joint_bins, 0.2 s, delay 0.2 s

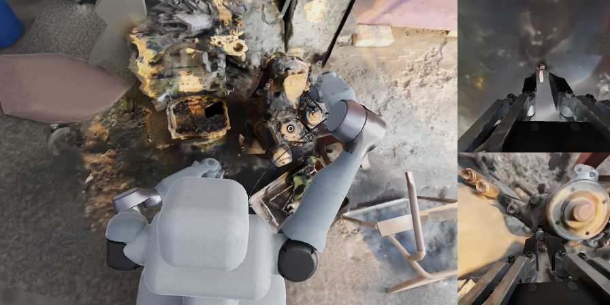R joints -125 -68 37 69 -137 -21 28, 631 -335 366, 23 7 -97, -83 -51 -23, 13. L joints 39 -72 35 -73 -129 -24 -68, 344 51 19, 0 1 -100, 90 -43 0, 18. Camera -49 -39 1575, 35 1 -94, 6 -100 1

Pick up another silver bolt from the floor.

125 128 129 126 128 128 127 0 126 129 132 129 123 129 131 0
